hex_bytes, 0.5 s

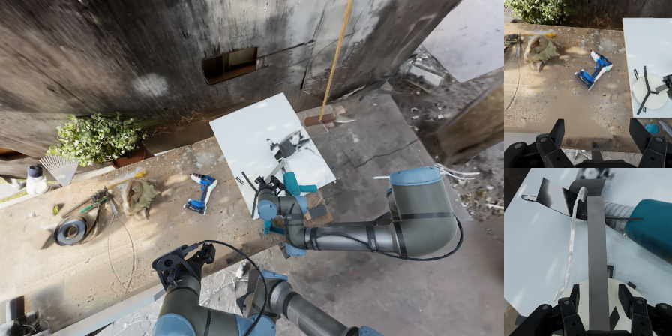R 72 1006 226, 8 82 56, 73 34 -60, 56. L -196 669 -72, -19 89 41, 90 -1 44, 88. Camera 1093, -1 96 29, 100 1 0

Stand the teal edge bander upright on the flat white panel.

7FD8058338008008005AD800800800800800800000
